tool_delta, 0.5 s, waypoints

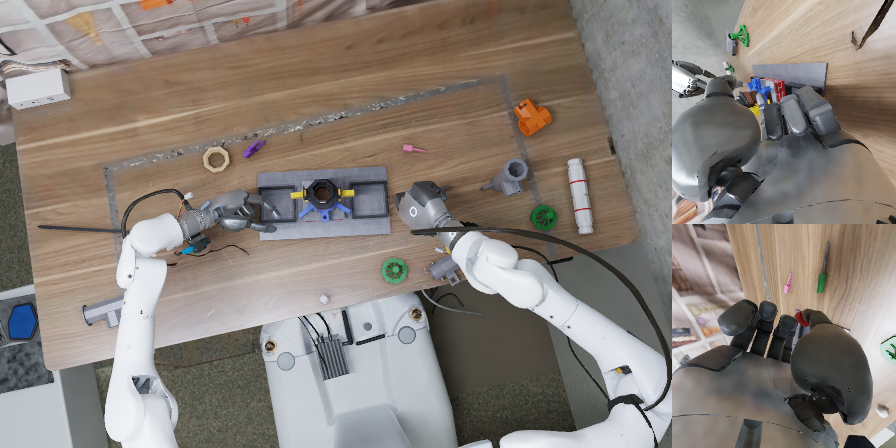R 181 1248 261, 23 83 51, 74 19 -65, 13, tips -43 -148 235, -43 -169 235, -11 -127 172, 11 -127 167, 23 -134 139. L -141 1261 210, 80 36 -48, 10 70 70, 36, tips -74 142 220, -73 189 222, -32 148 127, -13 151 125, 2 166 111. Camera 1384, 0 99 16, 100 0 0

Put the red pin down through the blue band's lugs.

R448436448546536466487 L500500500500500500501t500501500i500500500r500500500
